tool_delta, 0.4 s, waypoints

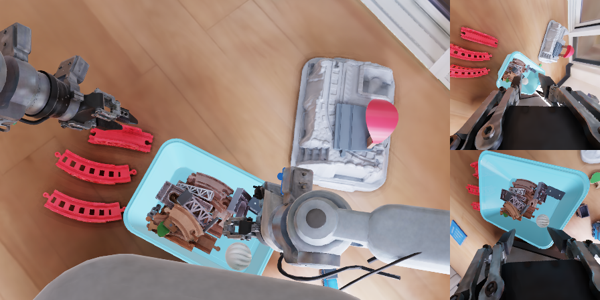R 31 992 92, -34 94 3, 93 35 -9, 69. L -173 853 269, 52 85 3, 84 -52 13, 34. Camera 1203, 0 97 25, 100 0 0

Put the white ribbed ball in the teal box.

done
